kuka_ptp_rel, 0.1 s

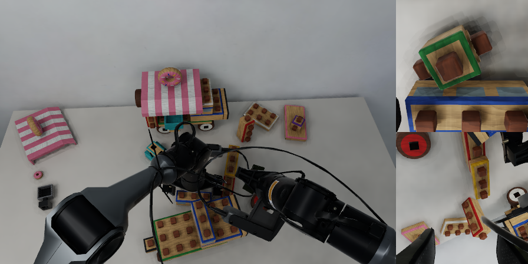R joints 50 72 -59 -27 59 -95, 256 -131 215, 53 4 -85, 37 89 27, 44. L joints -41 121 -92 -1 63 -36, 309 13 45, 0 0 -100, -11 -99 0, 98. Camera 14 15 800, 54 -3 -84, -5 -100 0

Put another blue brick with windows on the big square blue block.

R: GRIP(45.5)
L: PTP_REL {A1 0.90, A2 -1.04, A3 1.91, A4 -2.24, A5 -1.90, A6 1.93}
L: GRIP(99.0)
